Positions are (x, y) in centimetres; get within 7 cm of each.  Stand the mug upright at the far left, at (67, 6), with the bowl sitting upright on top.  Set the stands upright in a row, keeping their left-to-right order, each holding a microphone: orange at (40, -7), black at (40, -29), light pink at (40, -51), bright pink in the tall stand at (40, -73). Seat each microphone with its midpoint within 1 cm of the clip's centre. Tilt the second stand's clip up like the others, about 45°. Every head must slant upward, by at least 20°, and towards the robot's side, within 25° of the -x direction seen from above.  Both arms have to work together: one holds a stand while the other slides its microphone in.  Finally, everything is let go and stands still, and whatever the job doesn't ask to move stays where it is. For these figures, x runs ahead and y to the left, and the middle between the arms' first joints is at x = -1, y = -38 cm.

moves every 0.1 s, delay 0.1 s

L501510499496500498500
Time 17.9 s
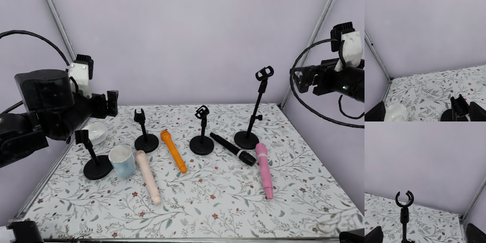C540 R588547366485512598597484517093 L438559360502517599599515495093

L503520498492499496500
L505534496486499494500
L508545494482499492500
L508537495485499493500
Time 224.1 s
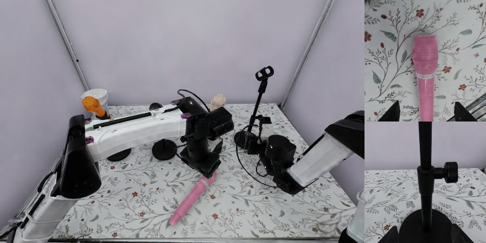C540 R574621376503516599600498497060 L514621329515599502574490433061

R501492499504499501500 L495509492497500505500
R499492500503499501500 L496505496498499503500
R499493501 L498502500
R499496500 L500498501
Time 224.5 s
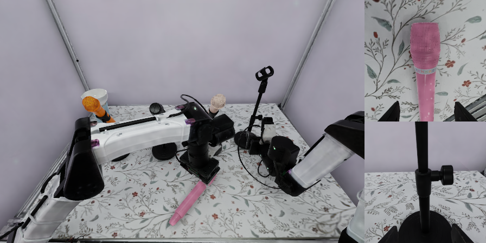C540 R575620376502513599600499498060 L512625326509600499574493434061

R500498500 L502495502
L502495502
L502495502
L503495502
L503495502
L503495501
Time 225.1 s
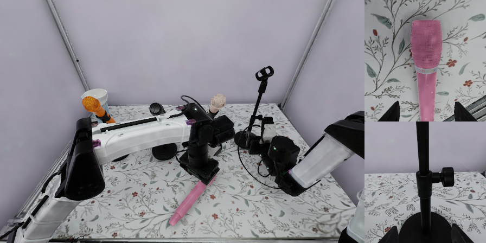C540 R574620376501513599600499499060 L512625326509600499575493434061

L501497501
hold
hold
hold
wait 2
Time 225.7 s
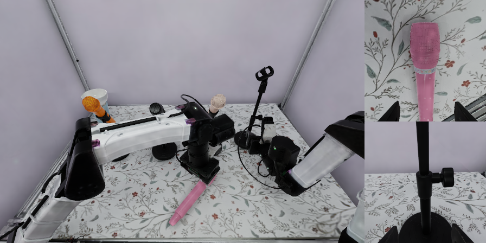C540 R574619376501513599600499499060 L512624326509600499575492434061

hold
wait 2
R499503510 L505507502501500498500
R498505519499499499500 L509516504502499496500
R498505528 L509528503502499497500
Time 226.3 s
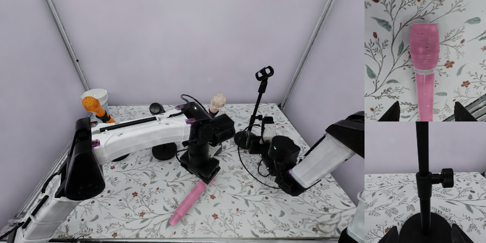C540 R575619377502512599600499498060 L513626326510599499575492434061

R497506533 L506532502
R495510525 L506521503502499497500
R495510520498498499500 L506517504502499497500
R495509517 L505514503502499498500
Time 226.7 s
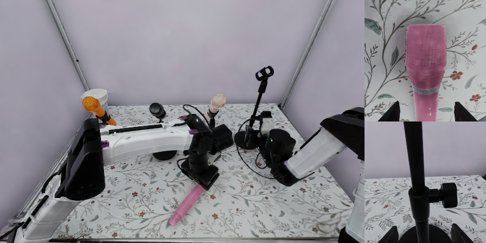C540 R575619384503512599600500497060 L513634327510599499575492434061

R496507517 L503515502
R496506514 L501513501
R496507511 L500513501
R496507510 L499513500500499501500
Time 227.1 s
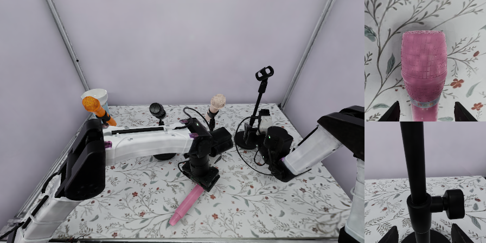C540 R575619387502512599600500498060 L515637327512599500575491434061

R497507511 L498515500
R497506511500499499500 L497516499
R497506509 L496517498499499503500
R496507507 L496518498499499503500
